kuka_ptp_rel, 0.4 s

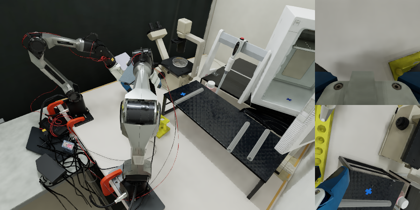R joints 51 82 -76 -15 56 82, 289 -20 192, 42 28 -87, 80 33 49, 41. L joints -15 68 -42 3 41 132, 287 209 70, 50 -18 -85, -21 -97 8, 142. Camera -196 -567 761, 51 54 -67, 77 -63 7

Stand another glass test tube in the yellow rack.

R: PTP_REL {A1 0.72, A2 -0.20, A3 0.67, A4 -5.86, A5 1.84, A6 -11.62}
R: GRIP(41.9)
